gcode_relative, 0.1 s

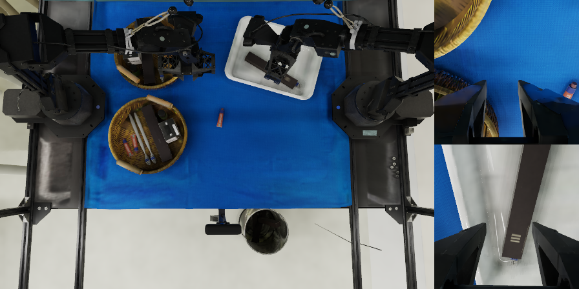R 106 -167 105, 2 8 -100, 92 -40 -1, 38. L 72 91 113, 0 2 -100, 2 -100 -2, 25. Camera -235 11 958, 12 -1 -99, 0 -100 1

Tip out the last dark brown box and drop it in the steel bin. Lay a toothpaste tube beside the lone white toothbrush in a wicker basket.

T1 G91 G1 X3.1 Y0.0 Z-1.9 A-0.4 B0.4 C-0.9 S38.6
T2 G91 G1 X-7.0 Y-5.4 Z-0.3 A-0.2 B0.2 C-0.4 S25.9
